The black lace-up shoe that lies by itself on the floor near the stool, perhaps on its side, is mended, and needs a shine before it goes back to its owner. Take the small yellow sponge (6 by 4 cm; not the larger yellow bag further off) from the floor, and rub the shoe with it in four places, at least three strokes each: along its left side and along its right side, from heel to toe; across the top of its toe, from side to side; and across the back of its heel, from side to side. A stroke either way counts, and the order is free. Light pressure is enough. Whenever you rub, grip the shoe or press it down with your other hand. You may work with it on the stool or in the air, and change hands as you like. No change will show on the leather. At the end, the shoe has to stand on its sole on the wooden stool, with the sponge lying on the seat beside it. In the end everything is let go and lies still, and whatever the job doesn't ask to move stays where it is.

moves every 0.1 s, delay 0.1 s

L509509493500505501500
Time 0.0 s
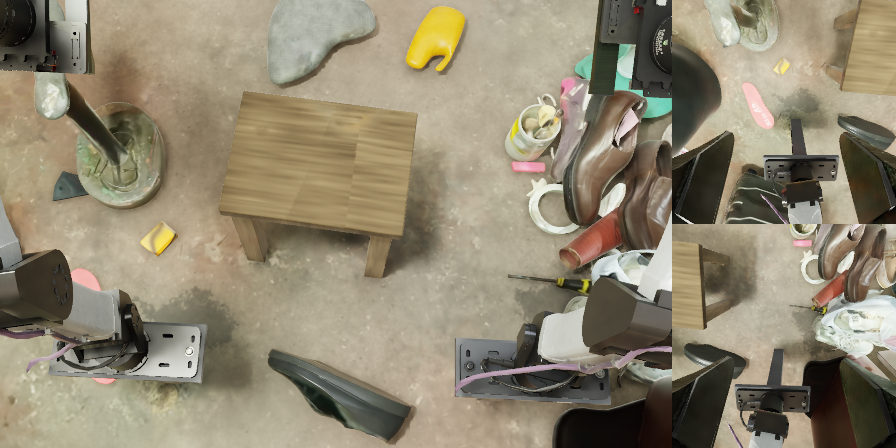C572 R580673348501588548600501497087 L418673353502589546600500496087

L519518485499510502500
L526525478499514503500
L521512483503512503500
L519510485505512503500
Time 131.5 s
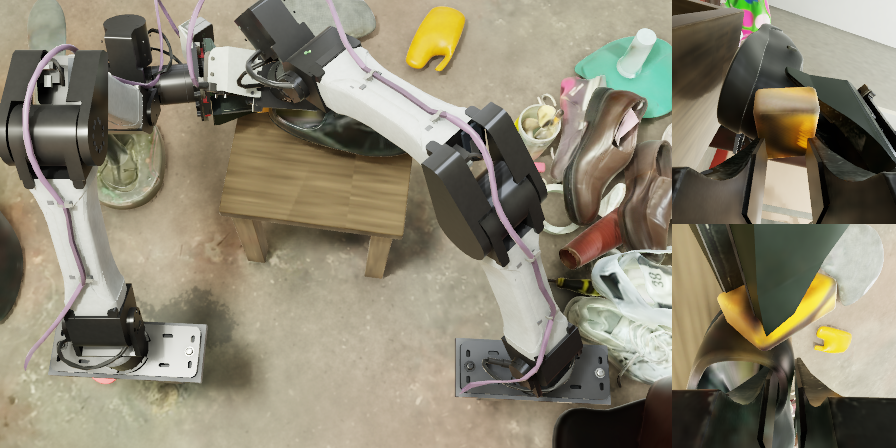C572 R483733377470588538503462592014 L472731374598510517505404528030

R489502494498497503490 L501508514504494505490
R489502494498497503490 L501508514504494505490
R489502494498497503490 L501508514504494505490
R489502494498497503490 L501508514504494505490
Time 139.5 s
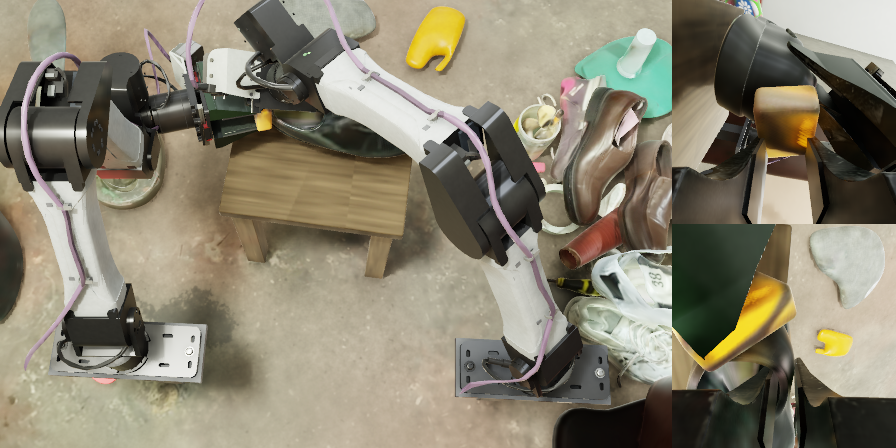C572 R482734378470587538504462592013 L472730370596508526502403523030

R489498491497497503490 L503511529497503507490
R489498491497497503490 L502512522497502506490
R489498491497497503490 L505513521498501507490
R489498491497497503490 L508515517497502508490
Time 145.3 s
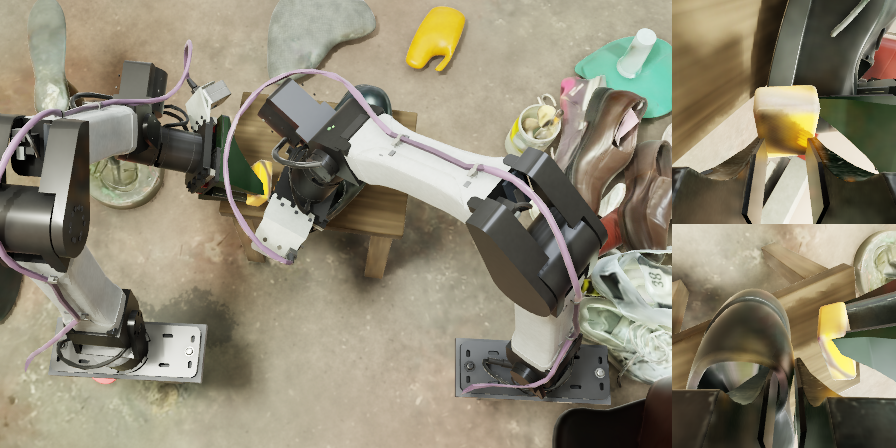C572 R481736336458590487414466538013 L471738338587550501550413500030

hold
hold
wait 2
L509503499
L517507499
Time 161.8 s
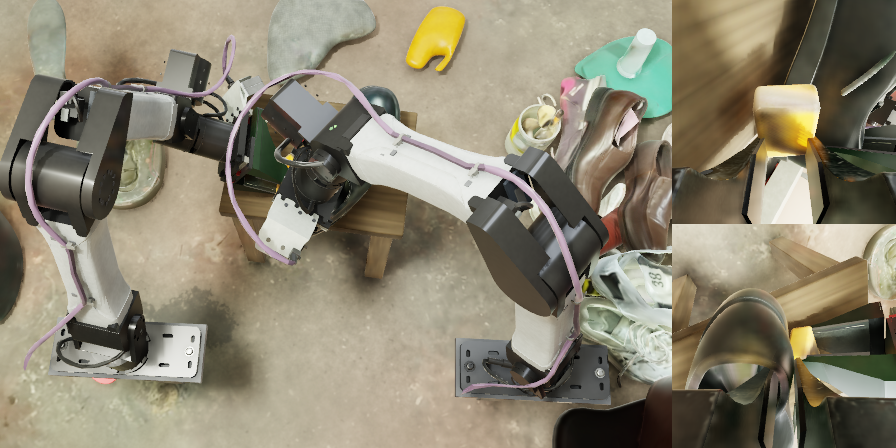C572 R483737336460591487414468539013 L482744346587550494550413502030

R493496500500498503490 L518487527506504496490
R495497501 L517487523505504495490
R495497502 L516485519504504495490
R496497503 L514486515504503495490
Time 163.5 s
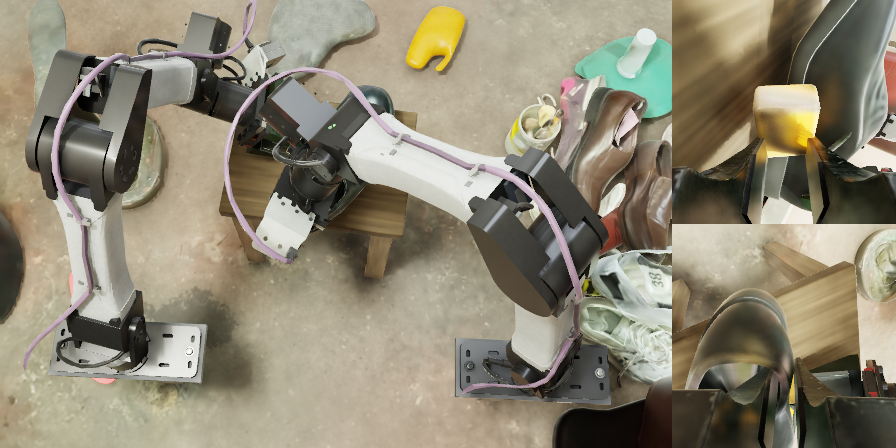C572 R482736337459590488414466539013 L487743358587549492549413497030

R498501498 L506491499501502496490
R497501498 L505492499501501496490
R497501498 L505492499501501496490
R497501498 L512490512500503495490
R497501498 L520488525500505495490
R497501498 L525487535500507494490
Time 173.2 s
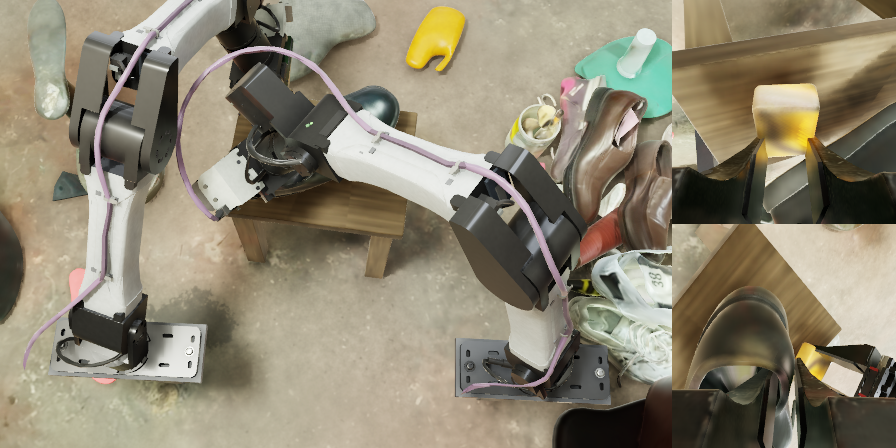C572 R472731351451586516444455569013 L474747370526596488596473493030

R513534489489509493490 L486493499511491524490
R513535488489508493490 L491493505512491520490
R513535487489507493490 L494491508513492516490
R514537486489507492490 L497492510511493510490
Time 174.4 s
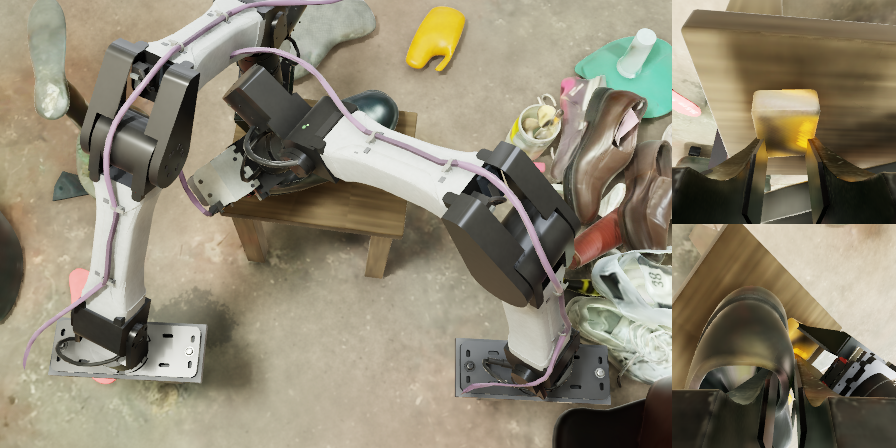C572 R471733352451585517446454571013 L471752366502600493600498497030

R517542485489506492490 L498497511507496502490
R517541485489506492490 L498497511507496502490
R517541485489506492490 L498497511507496502490
R517540485489506492490 L499496511507496502490
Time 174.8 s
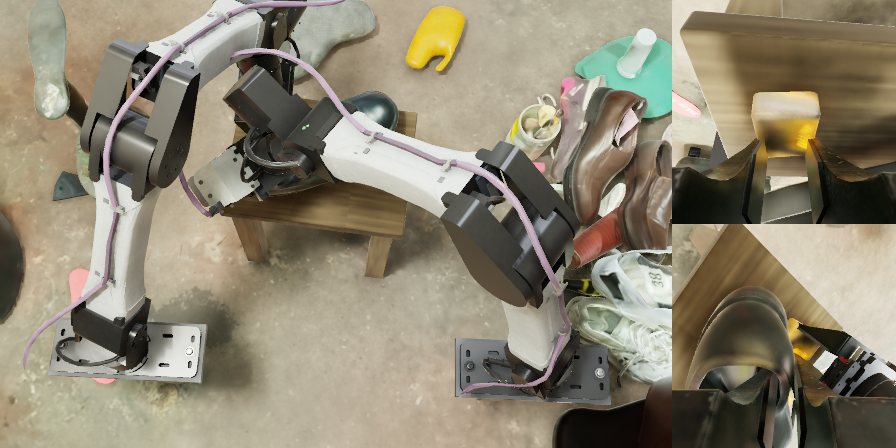C572 R471733352450585517446454571013 L471753366502600493600497497030

R517540485489506492490 L498496511507496502490
R517536485489505492490 L498496511507496502490
R515524486491504493490 L498496511507496502490
R510510491495503496490 L499496511507496502490
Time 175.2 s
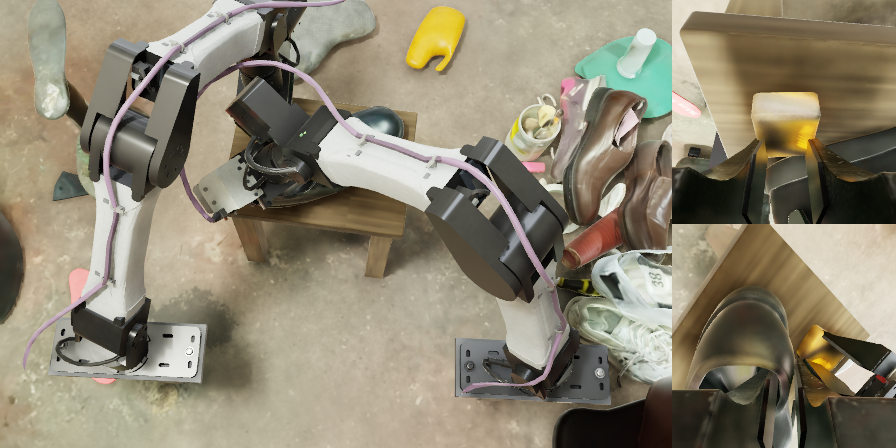C572 R473741350455588515446460574013 L471753366502600493600497497030

R509507492495503496490 L499496511507496502490
R509507492495503496490 L498496511507496502490
R509507492495502496490 L499496511507496502490
R508507492495502497490 L498496511507496502490
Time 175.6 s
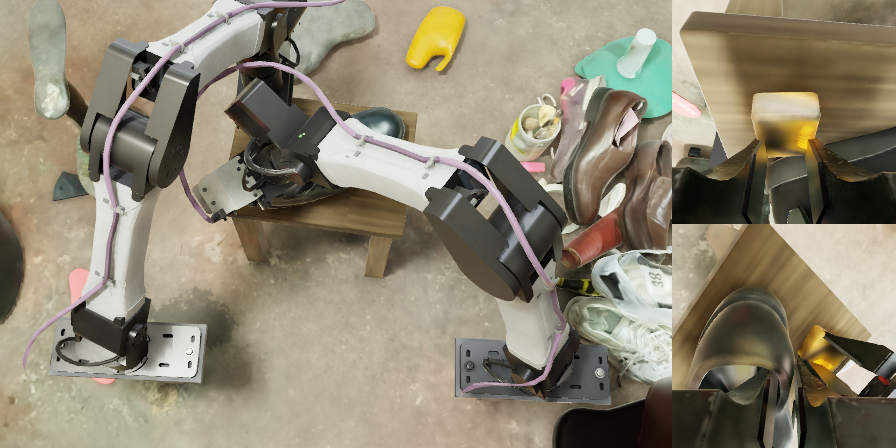C572 R473741350455588515447460575013 L471753366502600493600497497030

R508507493495501497490 L498496511507496502490
R508507493495501497490 L498496511507496502490
R507506492496501497490 L499496511507496503490
R506506492496501497490 L499496511507496503490
R507506492496501497490 L498496511507496502490
R506505495497501498490 L498496511507496502490
R503504496 L498496511507496502490
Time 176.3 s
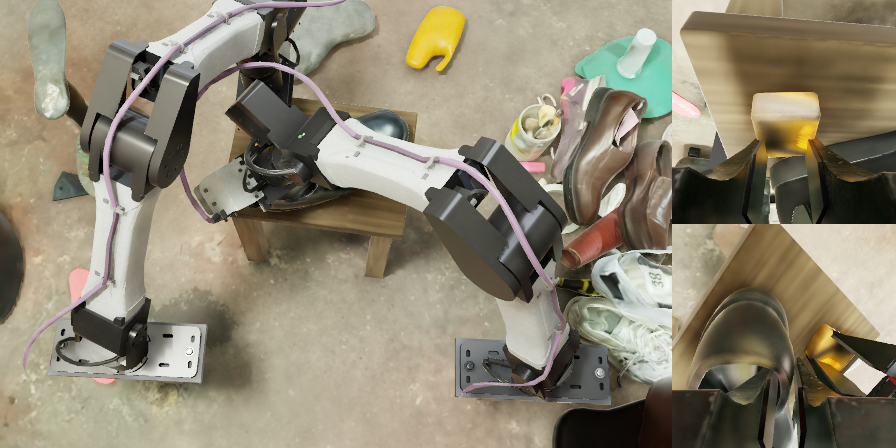C572 R474742349456589514448462577013 L471753366502600494600497497030

R502503497 L498496511507496502490
R503503497 L498496511507496503490
R503503498499500499522 L498496511507496503523
R503503498499500499522 L499496511507496502523
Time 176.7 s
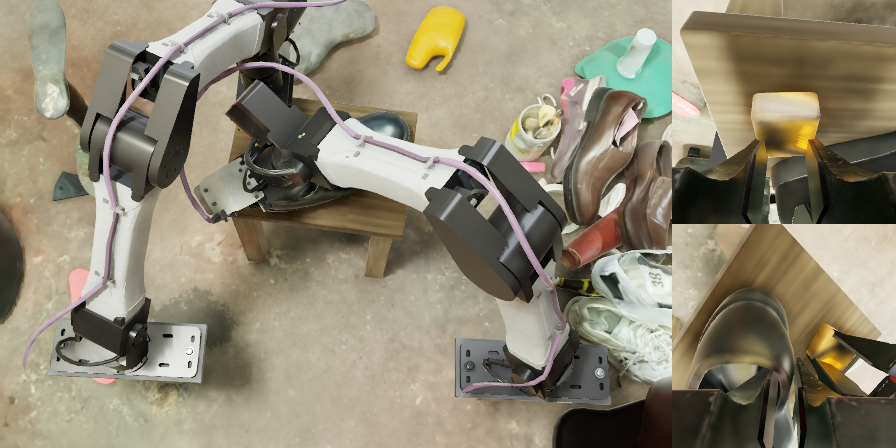C572 R474742348457589513448464577015 L471753366502600494600498497034

R501502499500499499519 L499495511506496502517
R494497504503497502500 L497495510505497502500
R494496505503497502500 L498494509505498501500
R495496505503497502500 L498494508504499501500
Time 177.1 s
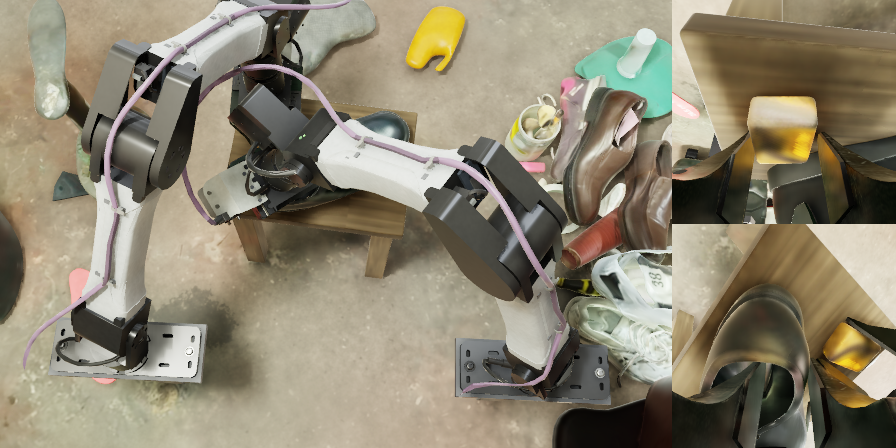C572 R476744347459591511449467579035 L472753366501600495600499498051

R494497505503497502500 L498495508504499501500
R494497505503497502500 L498495508504499501500
R494497505503497502500 L498494508504499501500
R494497504503497502500 L498494508504499501500
R494497504503498502500 L498494508504499501500
R495497504502499502500 L498494508504499501500
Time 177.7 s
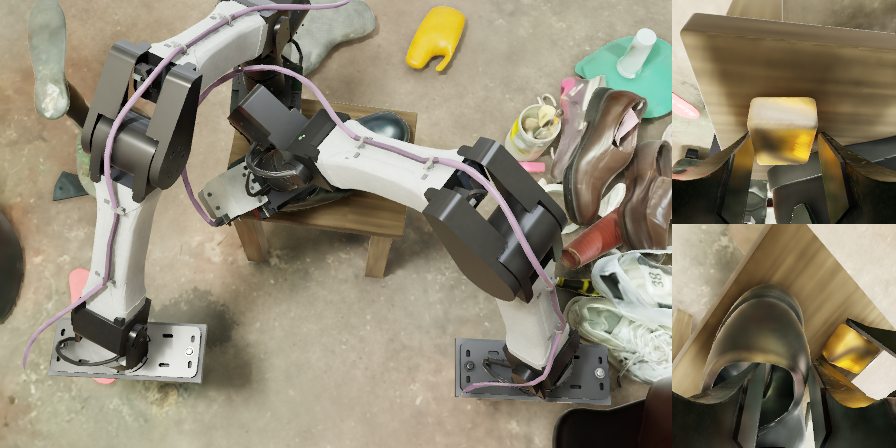C572 R476744347459591511447467578035 L472753366501600495600499498051

R496497504 L498494508504499501500
R496497504 L498495508504499501500
R496497503 L498494508504499501500
R496497503 L498494508504499501500
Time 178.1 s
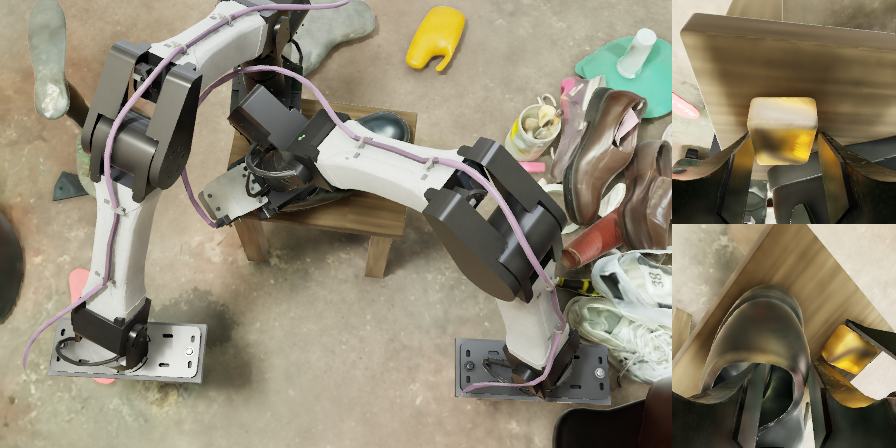C572 R476744347459591511446466577035 L472753366501600495600499498051

R496497503 L498495508504499501500
R496498503 L498495508504499501500
R496498503 L498495508504499501500
R497498502 L498495508504499501500
R498498501 L498494508504499501500
R499499501 L498494508504499501500
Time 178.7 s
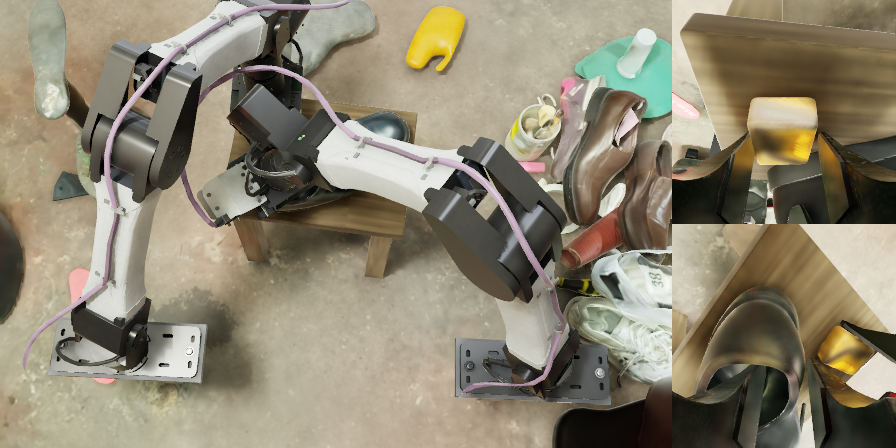C572 R475743347458590512446465577035 L472753366501600495600499498051

L498494508504499501500
L498495508504499501500
R503487497 L497482509504499501500
R506474494 L495470510504499501500
R513465491 L492459511505499501500
R519454489500502501500 L492449510504499499500
R529450489500506503500 L487444505505499497500
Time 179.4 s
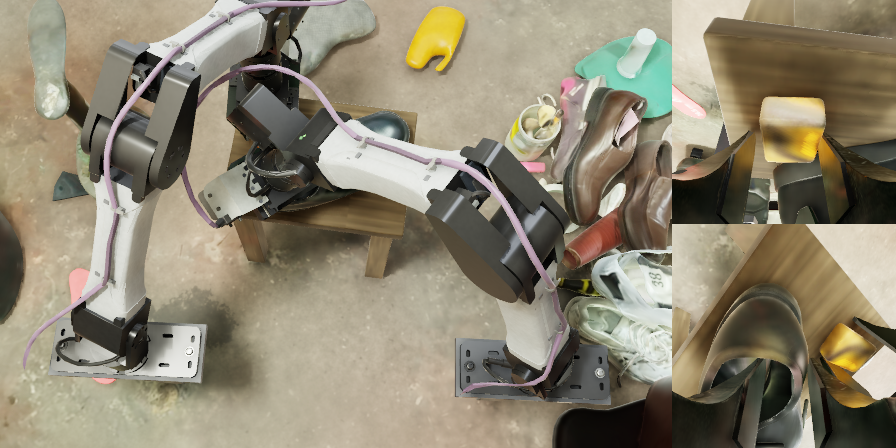C572 R477740346459590512446466577035 L469750368497600498600503499052

R539455489499510503500 L483444500506500496500
R539471489497510501500 L484454496505501496500
R544484487495512500500 L480463490504502497500
R547489487495514500500 L476472486504503497500
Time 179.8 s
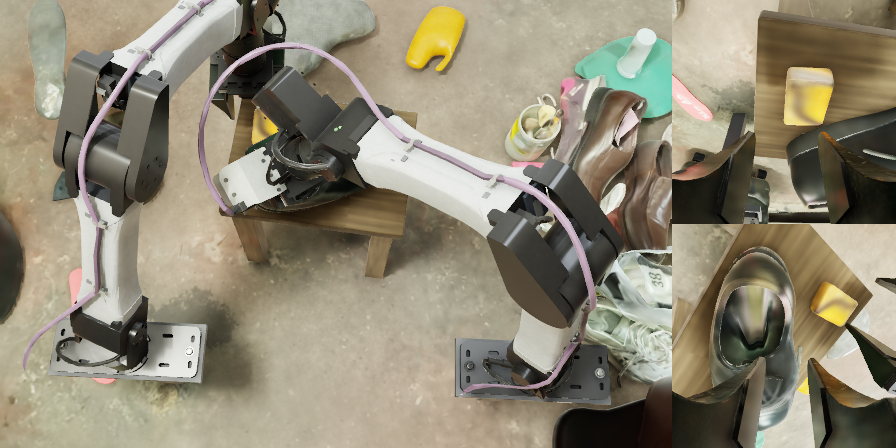C572 R484728346455588517454461580035 L465738370498600507600502501052

R553488486495516501500 L472473485505503497500
R553482489496517503500 L470470490510503496500
R551481490496517504500 L470469495514503495500
R551484488496517503500 L470471496516504495500
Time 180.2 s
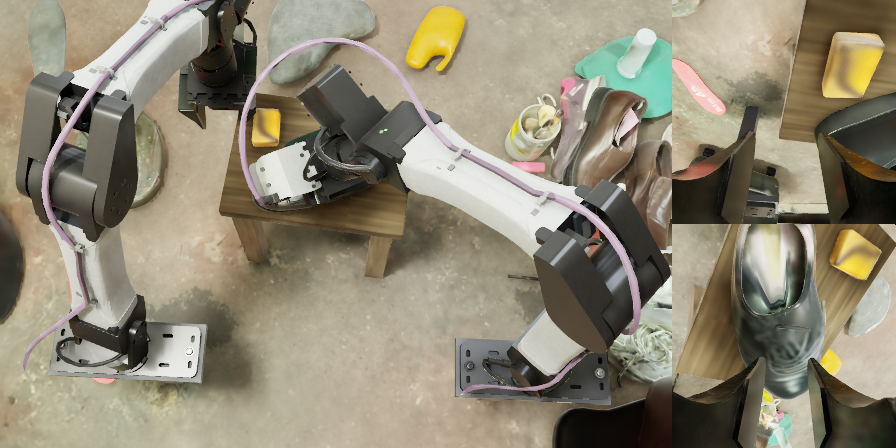C572 R499725346456587522468462587035 L454733363496599511600503501052

R538490487495513502500 L481477500512504495500
R538492485495513502500 L481478501513505495500
R541492485494514503500 L479478501514505495500
R547491484494515503500 L474477496514505495500
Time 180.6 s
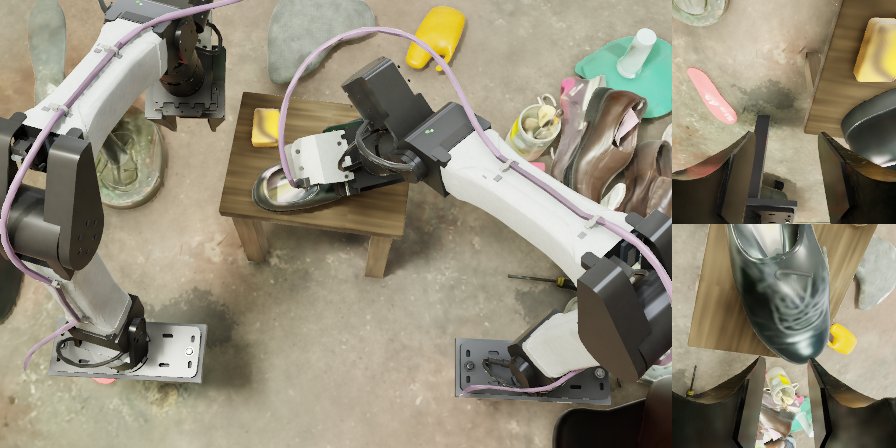C572 R511722346458587527481463591035 L445730360497598521600503501052

R537490485495512504500 L481476500513504495500
R530492484495509504500 L486478504512505495500
R526496483494508503500 L490482503511506496500
R526497483494508503500 L490484501509505496500
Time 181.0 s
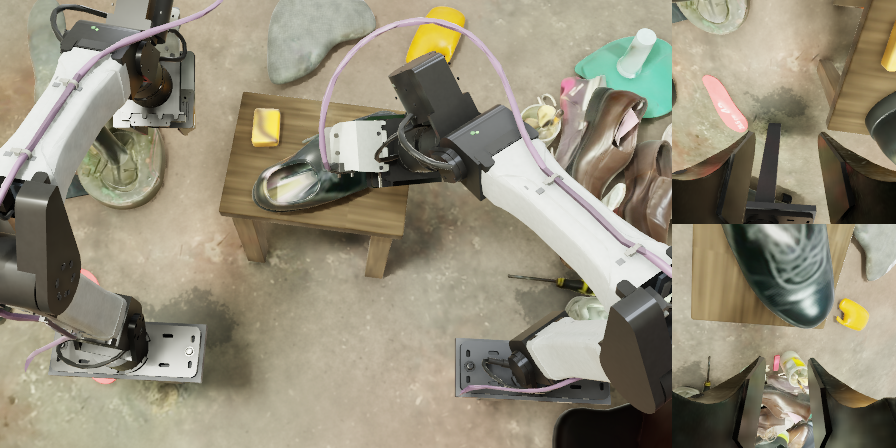C572 R521719347459586531494463593035 L436726357496596529600503501052

R522497483495507503500 L492483501509505495500
R518497483495505503500 L495483504509505495500
R515498484495504502500 L498485504508505495500
R513498485495504502500 L500486504508505495500
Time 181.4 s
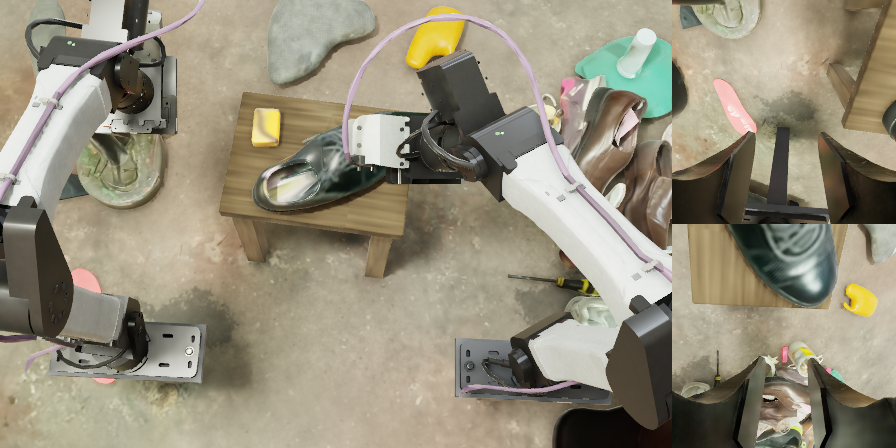C572 R527718346460586533500465593035 L432724356495594533600505500052

R512498484496504502500 L501486504508505494500
R512497485496504503500 L500485503508504494500
R512497485496504503500 L501485504507504494500
R509499485496503502500 L504486505507505494500
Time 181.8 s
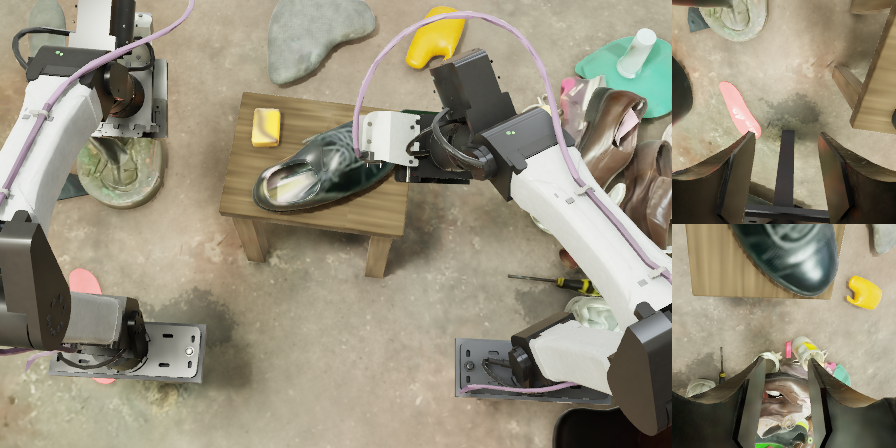C572 R530717346461586533504465594035 L429723355495593536600505500052

R506500485496502502500 L507487505506505494500
R504500485497501502500 L509488505505505494500
R503500485497501502500 L509488506505504493500
R503500486497501502500 L509488506505504493500
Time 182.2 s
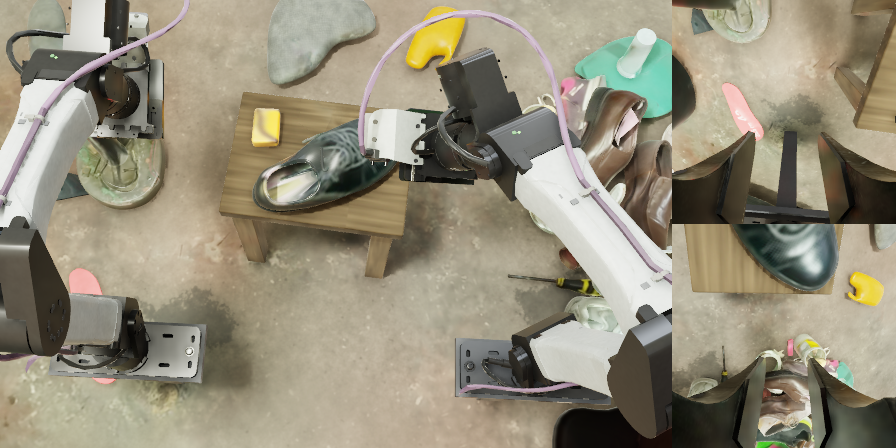C572 R531717346461586533504466594035 L428723355495593537600506499052

R503499487497501502500 L509488506505504493500
R502499489497501502500 L508489506505503495500
R502500492 L507491505504503496500
R501502495 L504494505503502497500
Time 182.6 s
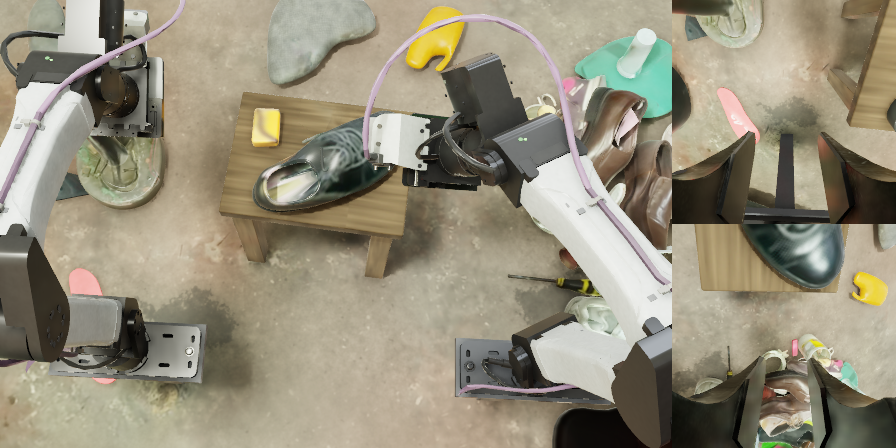C572 R531717343460586532506467594035 L430721355500592540600501497052

R501502498 L503496504
L501496503
L500497503
L499497502
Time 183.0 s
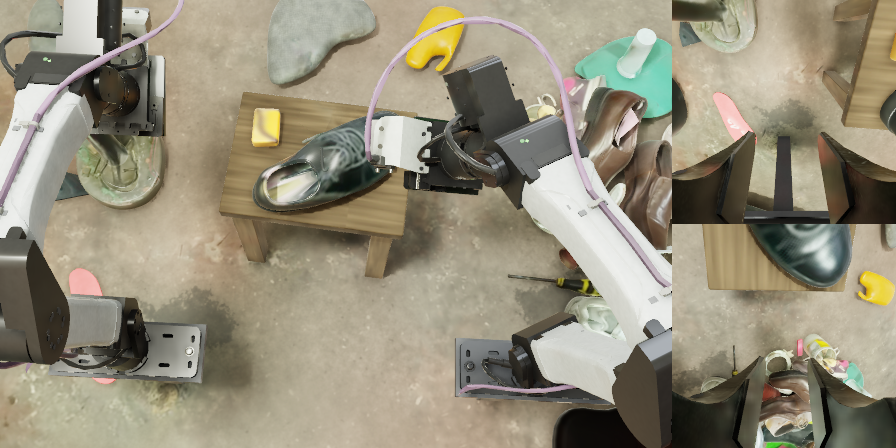C572 R532717342460586531506469595035 L431721356502592540600499496052

L499497502
L499497502
L499498502
hold
hold
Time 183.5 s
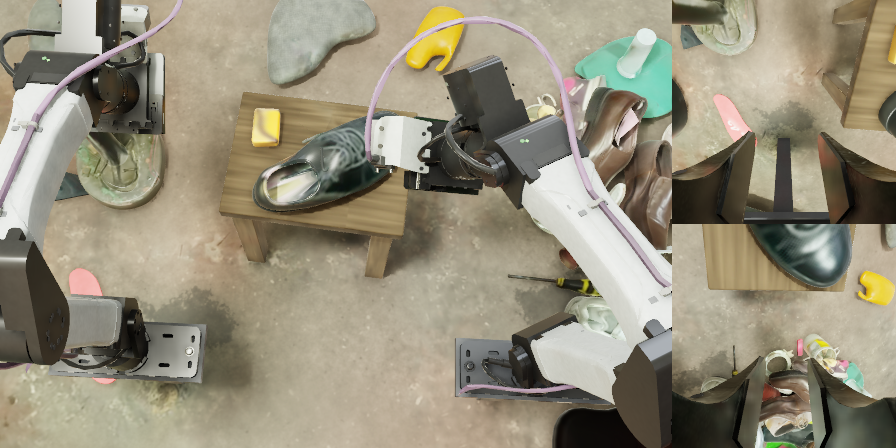C572 R532717342460586531506469595035 L431720356502591541600499496052

hold
hold
hold
hold
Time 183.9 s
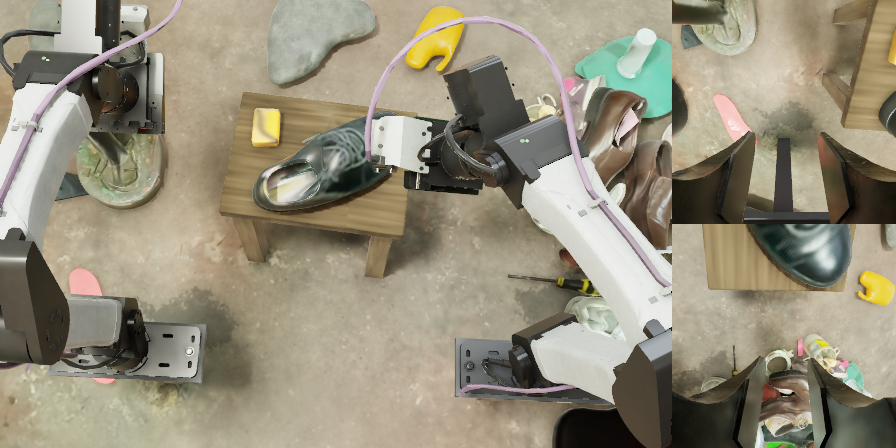C572 R532717342460586531506469595035 L431720356502591541600499496052

hold
hold
hold
hold
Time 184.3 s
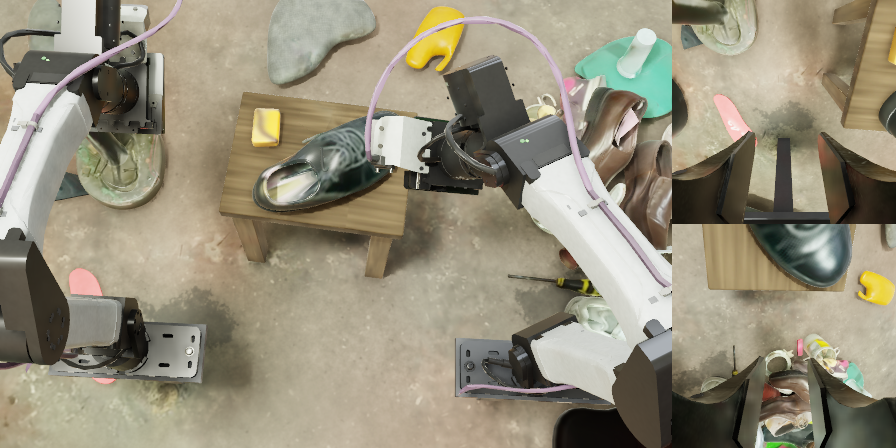C572 R532717342460586531506469595035 L431720356502591541600499496052

hold
hold
hold
hold
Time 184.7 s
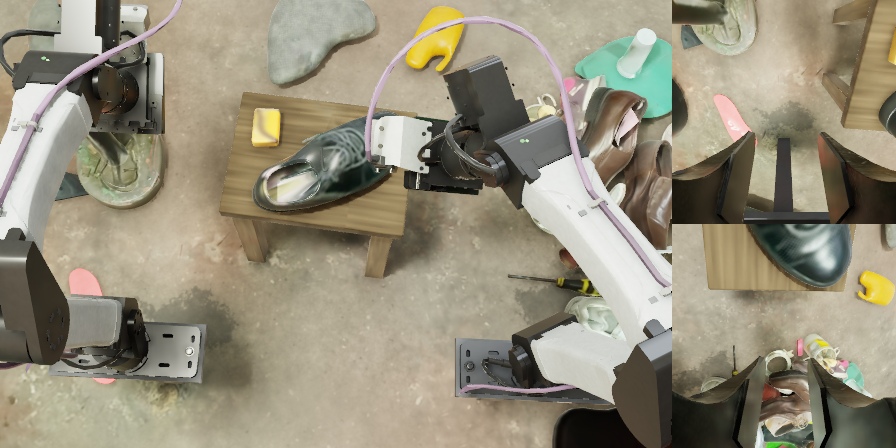C572 R532717342460586531506469595035 L431720356502591541600499496052

done
